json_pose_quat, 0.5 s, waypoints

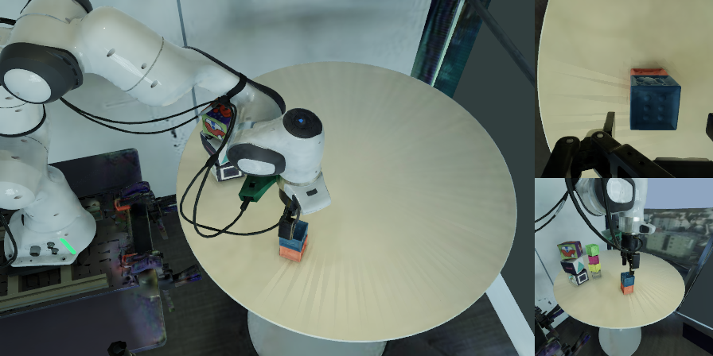R 540 -183 141, 0 0 -100, 58 82 0, 88. Camera 324 -791 1216, 14 56 -81, 97 -24 0
{"arm": {"position": [0.540, -0.183, 0.141], "rotation": [0.002, -0.303, -0.953, -0.001], "gripper": 0.088}}

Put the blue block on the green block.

{"arm": {"position": [0.542, -0.185, 0.087], "rotation": [0.002, -0.299, -0.954, -0.002]}}
